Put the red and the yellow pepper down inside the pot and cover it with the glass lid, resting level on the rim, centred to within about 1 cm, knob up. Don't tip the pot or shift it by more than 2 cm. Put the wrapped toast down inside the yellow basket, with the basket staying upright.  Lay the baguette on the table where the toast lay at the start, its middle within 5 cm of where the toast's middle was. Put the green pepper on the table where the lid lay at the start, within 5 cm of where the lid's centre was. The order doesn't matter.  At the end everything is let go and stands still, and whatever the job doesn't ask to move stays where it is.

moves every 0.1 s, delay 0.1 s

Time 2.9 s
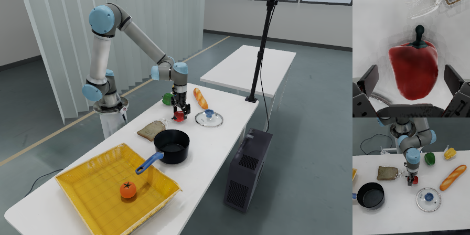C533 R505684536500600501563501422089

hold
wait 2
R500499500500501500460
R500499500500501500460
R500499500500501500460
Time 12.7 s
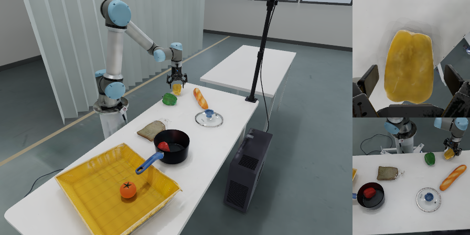C533 R500682627500600500600500510089

R500504501
hold
hold
hold
R500500501500500500460
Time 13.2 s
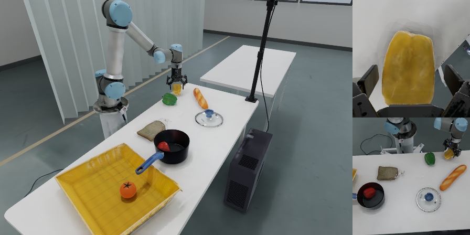C533 R500684627499600500600501510089

R500500500500500500460
R500500500500501500460
R500500500500500500460
R500500500500500500460
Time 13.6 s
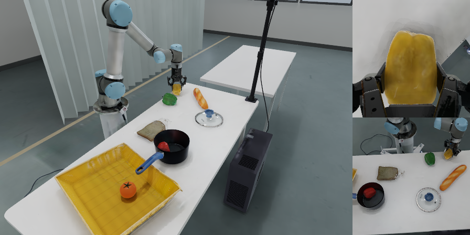C533 R500684627500600500600501509062

R500500500500500500460
R500500500500500500460
R500500500500500500460
R500491499
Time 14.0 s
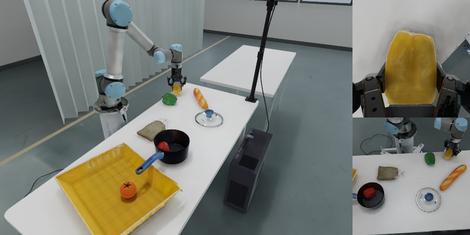C533 R500684627500600500600500509061

R500481499
R501463489
R501452479
R501449459
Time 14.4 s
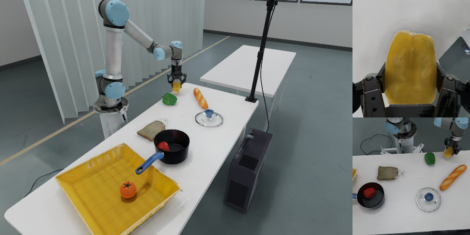C533 R500676625499600499600501510061

R500454447
R500464435
R500470432
R500477429
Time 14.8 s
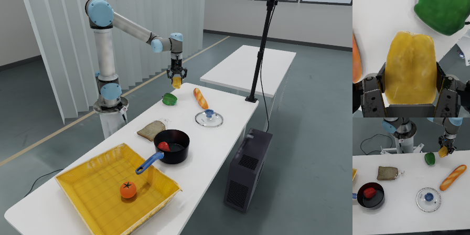C533 R500661606499600500600501510061

R500480429
R500484428
R500486428
R500488426
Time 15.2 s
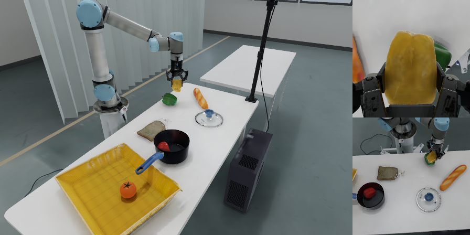C533 R500654580499600500600501510061

R500491427
R499493426
R499495426
R499496426
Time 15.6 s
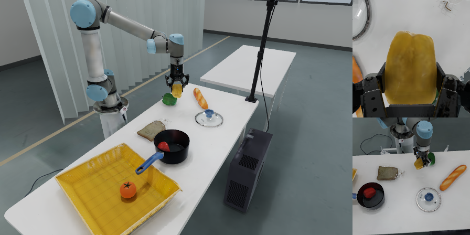C533 R500651553499600500600501510061

R500497426
R500498426
R499499426
R499501426
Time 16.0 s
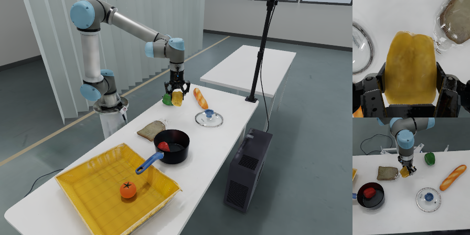C533 R500650526499600500600501510061

R499501426
R500502426500501500490
R499503426
R499505426
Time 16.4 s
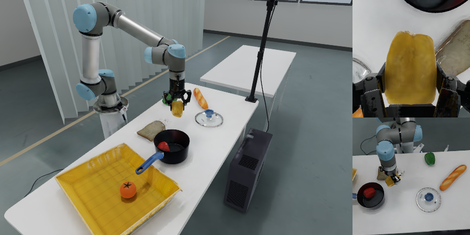C533 R500651499499600500600501509061

R499506426
R499507430
R499508435
R499508452
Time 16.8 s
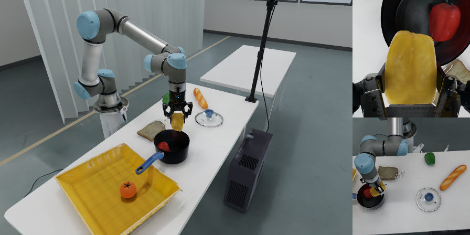C533 R500653473499600500600501509061

R500508466
R500505485
R500502493
hold
